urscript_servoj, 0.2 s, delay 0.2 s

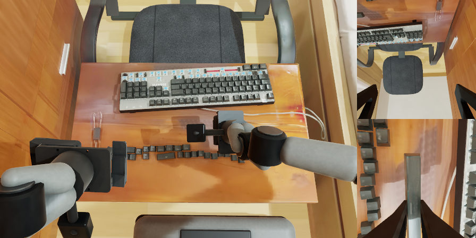R joints -48 34 -79 -111 6 52 -22, 398 5 65, 29 26 -92, 95 4 31, 15. L joints 46 78 109 -142 22 -68 -92, 277 247 350, 57 1 -82, 2 100 2, 89. Camera 148 95 852, 34 2 -94, 2 -100 -1
servoj([-0.8461, 0.5953, -1.3736, -1.9361, 0.1088, 0.9133, -0.3762]) # right
rq_move(213) # right
servoj([0.8013, 1.3649, 1.9058, -2.4756, 0.3784, -1.1857, -1.6005]) # left
rq_move(2) # left

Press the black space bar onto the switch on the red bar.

servoj([-0.9510, 0.5001, -1.2453, -1.6459, 0.0782, 0.7226, -0.6724]) # right
rq_move(232) # right
